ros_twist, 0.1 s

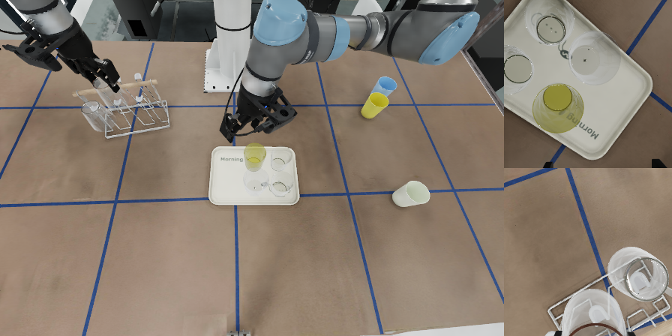R 316 -372 225, 1 3 -100, -36 -93 -3, 62. L 475 17 203, 5 -21 -98, 59 -78 20, 88. Camera 807 4 704, -41 7 -91, 6 100 5

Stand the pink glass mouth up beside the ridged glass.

right_twist: {linear: {x: 0.066, y: 0.051, z: 0.086}, angular: {x: 0.72, y: -0.14, z: 0.15}}
right_gripper: {position: 0.021}
left_twist: {linear: {x: 0.003, y: -0.083, z: 0.076}, angular: {x: -0.57, y: -0.17, z: -0.24}}
left_gripper: {position: 0.088}
